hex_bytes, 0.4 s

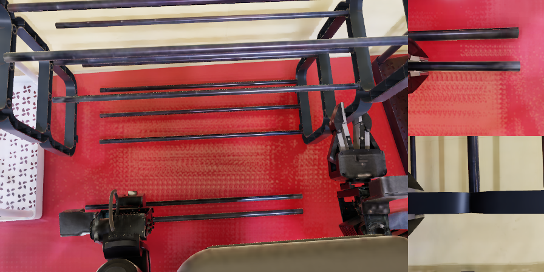R 259 643 192, -5 -1 100, 100 4 5, 23. L -150 878 37, -1 97 23, -5 -23 97, 11. Camera 902, 0 97 22, 100 0 0

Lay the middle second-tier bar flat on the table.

800800800800800800FFF7FD7EF828832802805B83
